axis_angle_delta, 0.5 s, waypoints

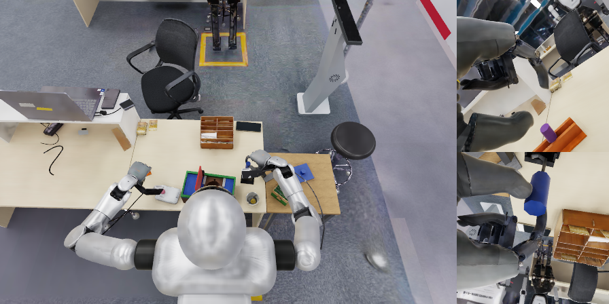R 483 -146 178, 1 27 -96, 81 57 17, 23, tips 44 128 100, 41 157 116, 15 109 55, -1 115 59, -24 114 57. L 429 384 166, 36 26 -90, -86 47 -21, 37, tips 42 -118 95, 44 -152 129, 17 -105 64, 1 -110 63, -23 -110 63. Camera -118 -38 1402, 48 0 -88, 1 -100 0

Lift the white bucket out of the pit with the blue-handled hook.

right position: -0.1 0.1 -3.0; rotation: 0.11 0.94 0.32 0.3; gripper: 0.0; thumb: 0.0 -0.1 0.1; index: 0.0 -0.1 0.0; little: 0.0 0.0 0.0
left position: 0.0 0.0 0.0; gripper: 4.0; thumb: 0.0 0.0 0.0; index: 0.0 0.0 0.0; ring: 0.0 0.0 0.0
